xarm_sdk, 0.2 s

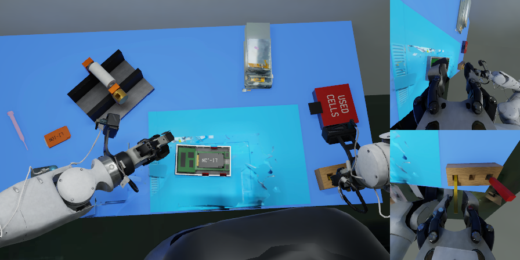R 228 -348 106, -1 -1 -100, 0 -100 1, 30. L 404 59 121, 39 -83 -39, 10 -38 92, 37. Camera 191 26 1005, 25 -5 -97, -19 -98 0
right.set_servo_cartesian([227.7, -348.0, 105.8, 179.7, 0.5, 0.2])
right.set_gripper_position(211)
left.set_servo_cartesian([403.6, 58.9, 121.5, 113.0, -3.6, 23.7])
left.set_gripper_position(264)

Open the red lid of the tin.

right.set_servo_cartesian([231.5, -348.0, 142.3, 179.5, 0.0, 0.6])
right.set_gripper_position(222)
left.set_servo_cartesian([402.7, 59.7, 126.1, 111.4, 1.2, 27.8])
left.set_gripper_position(252)
